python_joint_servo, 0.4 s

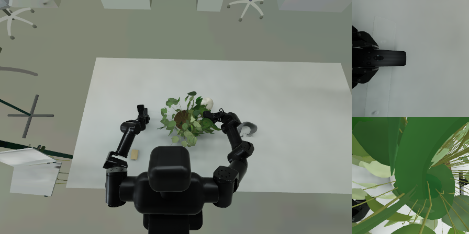R joints -34 -36 51 -49 -5 -11 64, 475 -231 83, 3 62 -79, 100 -4 1, 79. L joints -15 22 -22 -79 51 48 31, 526 232 54, 55 3 -83, 8 -100 1, 37. Camera 41 -24 1403, 34 0 -94, 1 -100 0
right.servo_j([-0.592, -0.625, 0.889, -0.861, -0.079, -0.197, 1.114])
right.gripper.move(0.079)
left.servo_j([-0.259, 0.378, -0.380, -1.375, 0.892, 0.837, 0.542])
left.gripper.move(0.037)

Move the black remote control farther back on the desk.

right.gripper.move(0.080)
left.servo_j([-0.555, 0.308, -0.532, -0.904, 0.739, 0.724, 0.254])
left.gripper.move(0.000)
